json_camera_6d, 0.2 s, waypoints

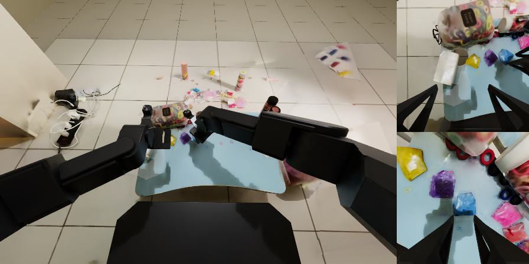R 12 23 706, -12 44 89, 67 -63 40, 38. L -167 30 594, -1 12 99, 100 2 0, 99. Base. Camera 646, 1 -52 -86
{"right": {"position": [0.012, 0.023, 0.706], "rotation": [-0.735, -0.642, 0.218, 0.667, -0.628, 0.401], "gripper": 0.038}, "left": {"position": [-0.167, 0.030, 0.594], "rotation": [0.019, -0.992, 0.121, 1.000, 0.020, 0.004], "gripper": 0.099}, "base": [0.000, 0.000, 0.000]}

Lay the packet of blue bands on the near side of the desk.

{"right": {"position": [0.011, 0.008, 0.704], "rotation": [-0.803, -0.553, 0.222, 0.591, -0.688, 0.422], "gripper": 0.065}, "left": {"position": [-0.166, 0.030, 0.594], "rotation": [0.019, -0.992, 0.121, 1.000, 0.020, 0.004], "gripper": 0.099}, "base": [0.000, 0.000, 0.001]}
